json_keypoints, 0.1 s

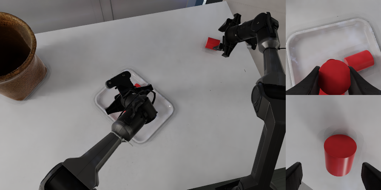R 569 -411 66, 41 25 -87, -83 49 -26, 74. L 397 -2 105, 54 17 -82, 32 -95 1, 34. Camera 83 -1 901, 35 -7 -93, -20 -98 0
{"right": {"points": [519.2, -441.2, 171.2, 608.3, -434.2, 78.3, 529.6, -388.2, 54.2]}, "left": {"points": [331.6, -22.9, 203.7, 405.4, -27.8, 105.4, 388.1, 23.3, 104.7]}}

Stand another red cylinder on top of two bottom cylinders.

{"right": {"points": [522.9, -436.1, 150.6, 611.1, -427.5, 56.9, 531.1, -382.4, 33.5]}, "left": {"points": [331.0, -21.3, 194.1, 399.0, -9.6, 95.4, 392.7, 9.3, 95.3]}}
